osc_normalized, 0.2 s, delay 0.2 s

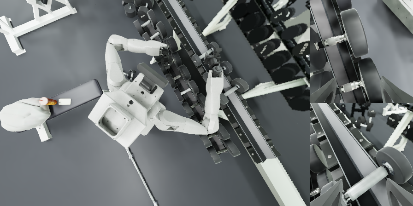R 684 -193 923, 77 54 -36, 60 -79 10, 57. L 479 63 684, -7 -36 -93, -72 66 -20, 58. Base. Camera -20 -115 1708, 10 4 -99, 62 -79 4

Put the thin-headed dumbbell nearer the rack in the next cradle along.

[-0.119, 0.041, -0.051, 0.081, -0.028, -0.011, -0.29, -0.142, 0.156, -0.263, 0.045, 0.014, -0.067, -0.30, 0.000, 0.000, 0.000]
